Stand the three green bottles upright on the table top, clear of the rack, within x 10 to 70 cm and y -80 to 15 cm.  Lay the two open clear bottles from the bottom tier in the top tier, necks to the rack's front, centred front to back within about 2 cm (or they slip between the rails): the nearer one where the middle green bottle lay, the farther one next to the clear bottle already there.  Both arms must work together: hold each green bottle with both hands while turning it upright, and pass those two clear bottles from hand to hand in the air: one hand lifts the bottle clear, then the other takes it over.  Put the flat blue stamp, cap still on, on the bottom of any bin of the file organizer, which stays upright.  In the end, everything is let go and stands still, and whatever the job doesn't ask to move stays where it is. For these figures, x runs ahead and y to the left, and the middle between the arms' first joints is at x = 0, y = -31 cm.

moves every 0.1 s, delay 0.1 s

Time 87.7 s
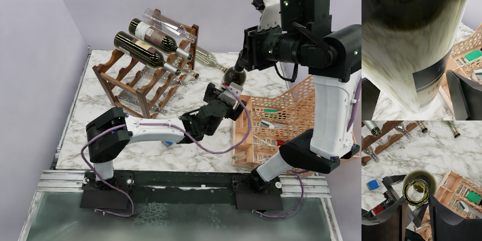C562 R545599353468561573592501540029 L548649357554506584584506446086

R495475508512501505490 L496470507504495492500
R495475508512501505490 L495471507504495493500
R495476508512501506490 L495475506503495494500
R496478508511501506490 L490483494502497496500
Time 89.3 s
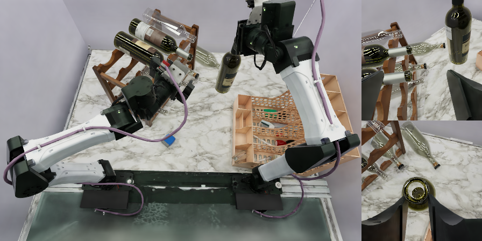C562 R552616390481546587598498522028 L499619360557499582578533446087

R558497544505508502490 L451511517500523539500
R567476523505507502490 L456513516499524538500
R569457509507505502490 L461519515498524538500
R567449503508505503490 L469529517496523538500
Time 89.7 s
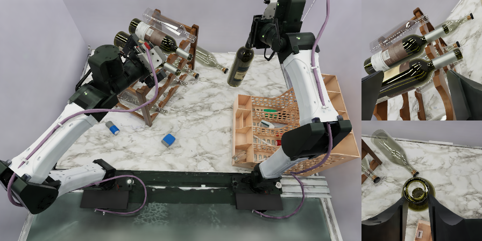C562 R571620403493545589600499508028 L478614371561514578557560444087

R564454500507506503490 L472535518495522538500
R557480504503509503490 L474537518494520537500
R551507509499511502490 L473536518495518535500
R538535510494511503490 L474535518496516534500
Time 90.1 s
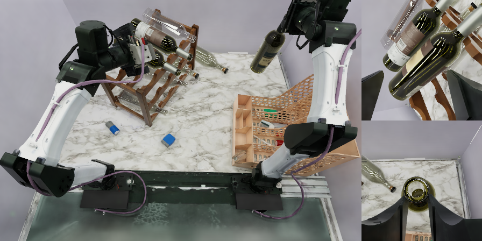C562 R594605403505535593600499495028 L466617382561535571526576441087

R530550512491510503490 L475537518496514534500
R525556512491510504490 L476538519496513534500
R523551511493510504490 L476538520496511534500
R518540510495508503490 L474538521497508533500
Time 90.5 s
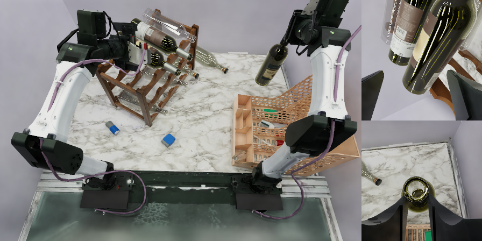C562 R602620403514547587599498486028 L459622391554552566493581442087

R515532509497506503490 L474538521497506532500
R511517508499504503490 L477534515497505527500
R509508506501503503490 L480528511496503522500
R508503505502503503490 L485521504496502514500
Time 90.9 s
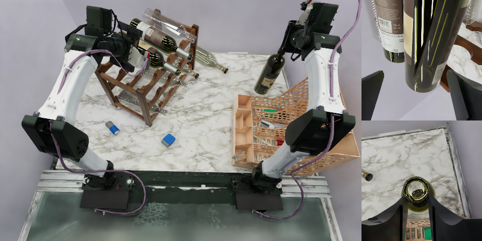C562 R605630404517553583598498481028 L454629399541563565466577446087

R507501504502502502490 L489516500495501508500
R507502504502502502490 L492514496495500504500
R506503503501502503490 L494514495494500502500
R505503502 L494515495493499501500
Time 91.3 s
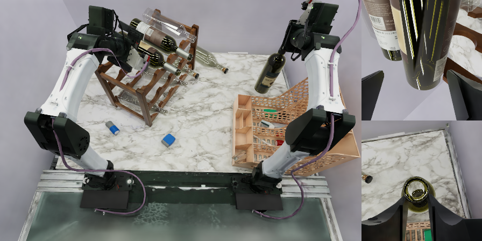C562 R605630405518552584598498480028 L452630401536566566458575449087

R502503502 L495515495493499500500
R499503502 L496514495494500500500
R498502502 L498511497495500499500
R498502501 L500507497497500499500
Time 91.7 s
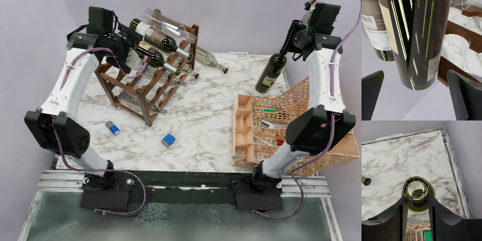C562 R607630405519552584598500478028 L450632400535568564458572445087

R498501500 L502505498
R498500500 L503502499
L503502500
L503501500
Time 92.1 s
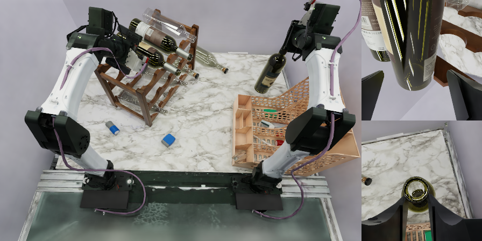C562 R607631405518552584598500478028 L450633399535570563458571444087

L503501500
L502502500
L502501500
L502501500
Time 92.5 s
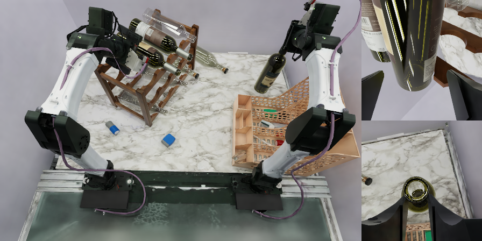C562 R607631405518552584598501479028 L450633399535570563458572444087

hold
hold
R500502502502500499490
R500505504503500499490
R500511504503500499490
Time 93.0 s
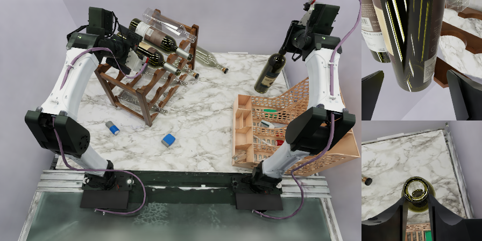C562 R607632406518552584598501479028 L450634399535569563458572444087

R500511501503500499490
R500508500504500499490
R499504499505500498490
R499507494502500499490
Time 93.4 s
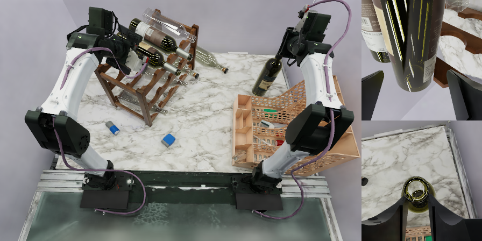C562 R607639407518551584598501479028 L450634399535569563458572444087

R498514490498500500490
R498514489496500500490
R497513489495500500490
R497513488494500501540
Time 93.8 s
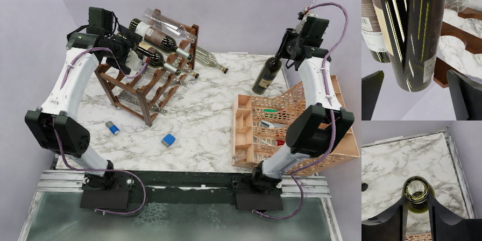C562 R607639408519547586598501479028 L450634399535570563458572444087

R497513488494500501540
R498513487493500501540
R497520484491500501512
R497525484489500502508
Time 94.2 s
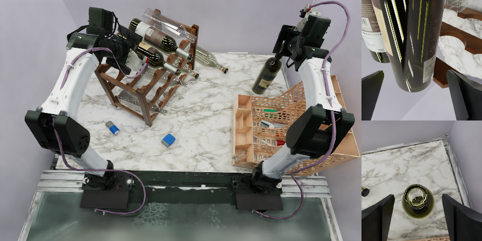C562 R608636409519542588598501479070 L450634399535570562458572444087

R497526486488500502500
R498522489490500501500
R498518491491500501500
R499515493493500501500
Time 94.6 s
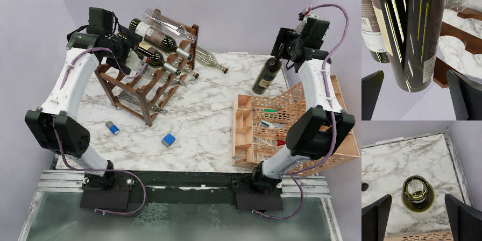C562 R607639407519546587598501479076 L450634399535570562458572444087

R498506484494500501500
R497496477496500500500
R491485464499501501500
R485473454502501502500
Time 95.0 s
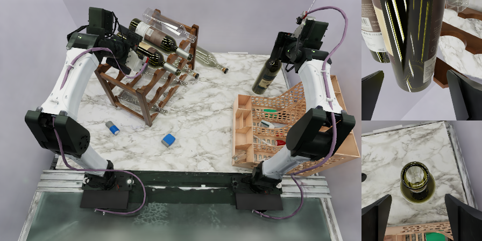C562 R606642402518553583598501479076 L450634399535569563458572444087

R471474454507504509485
R458481460509507516485
R445497470510510524489
R441507480510512528500
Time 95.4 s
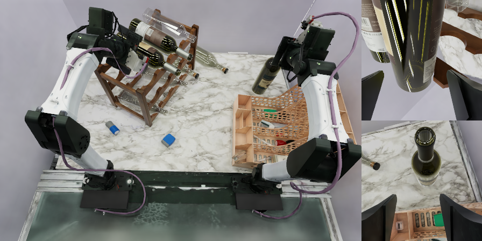C562 R597635388516549586597509477061 L450634399535569563458572444087

R443508486512515530500
R446503490515517531500
R446496492518519532500
R446491493520520533500
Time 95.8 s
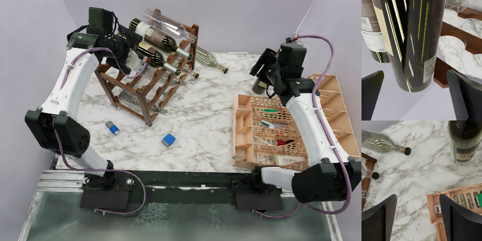C562 R576642380510548587589534471061 L450634399535569563458572444087

R445489495520520533500
R445490496520520534500
R445491497519521534500
R445492497519521535500
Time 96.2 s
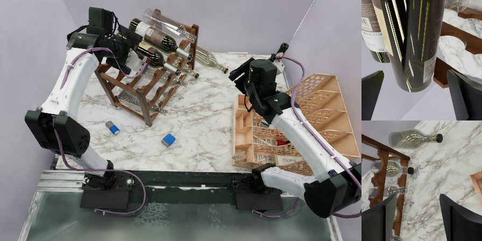C562 R557643375508540591575558468061 L450634399535569563458572444087

R442490499519521536500
R440494501518520536500
R438497502518519536500
R436497501518518536500
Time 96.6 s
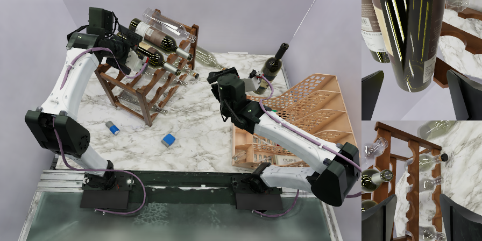C562 R532644372508528596548583472061 L450634399535569563458572444087

R435495500518518536500
R433493500519517537500
R434485501519516538500
R437481501519515538500
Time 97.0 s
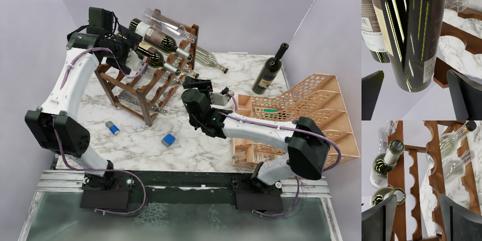C562 R509650371511518598523595480061 L450634399535569563458572444087

R451481500516514533500
R463483500514512527500
R483487500509509518500
R494489501506507512500
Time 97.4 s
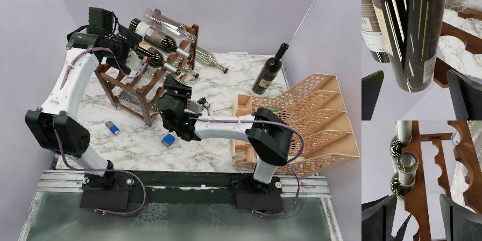C562 R492648372516508598496600493061 L450634399535569563458572444087

R500491500504505507500
R499493500503504505500
R498496500502503503500
R497499500
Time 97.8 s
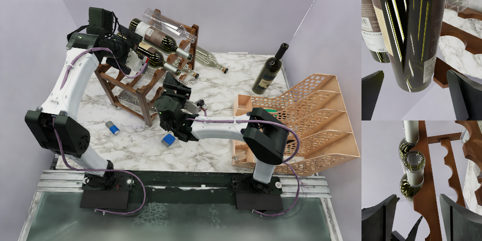C562 R492645372520505598488599497061 L450634399535569563458572444087

R496501500
R496503499
R498503499
hold
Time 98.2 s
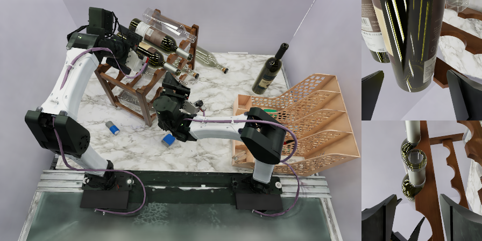C562 R491645372521504598487599499061 L450634399535569563458572444087

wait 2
R500499510500498500500 L504504509501500500500
R500498520500496500500 L508507518502499499500
R504498530500496500500 L513515525
R507500537499497499500 L518520528502500499500
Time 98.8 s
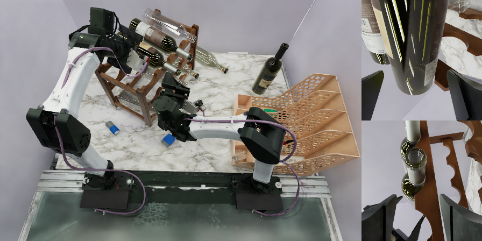C562 R491645373520504598487599499061 L451635402536569563459572444087

R512501538499499499500 L519520524500501499500
R512502535499500499500 L517519519499501500500
R507503523499499499460 L510509512500500500460
R503503514499499499460 L505499507502499500460
